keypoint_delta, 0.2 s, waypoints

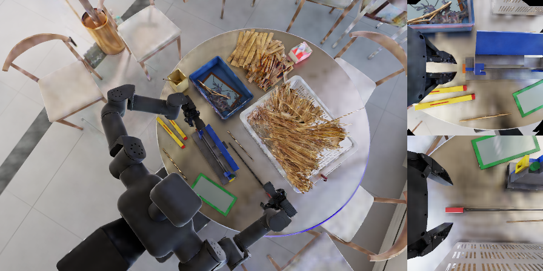R 381 1393 -76, -8 99 11, 80 0 60, 108. L -59 1360 358, 9 99 -14, -84 0 -54, 25. Camera 1450, 0 98 20, 100 0 0

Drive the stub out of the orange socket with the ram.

R507510505537499527463500471 L499500498499500500506499505
